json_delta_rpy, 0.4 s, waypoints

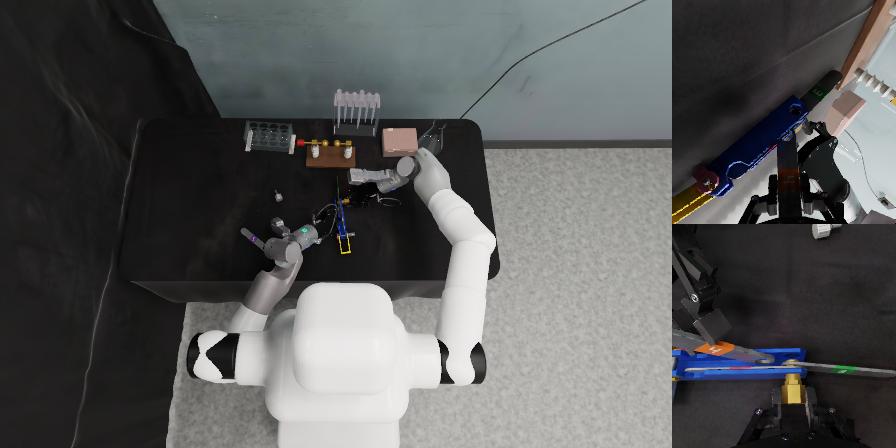R 502 -41 23, -11 70 -70, 99 16 0, 21. L 426 -1 75, 61 -58 -55, 73 13 67, 22. Camera -6 10 1245, 33 -1 -94, 2 -100 1

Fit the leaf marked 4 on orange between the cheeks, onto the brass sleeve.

{"right": {"position": {"x": 0.1, "y": -0.1, "z": -0.2}, "rotation": {"roll": -0.1, "pitch": 0.0, "yaw": 0.0}, "grip": 0.00}, "left": {"position": {"x": 3.7, "y": 3.5, "z": -9.5}, "rotation": {"roll": 0.0, "pitch": 0.1, "yaw": 0.1}, "grip": 0.00}}
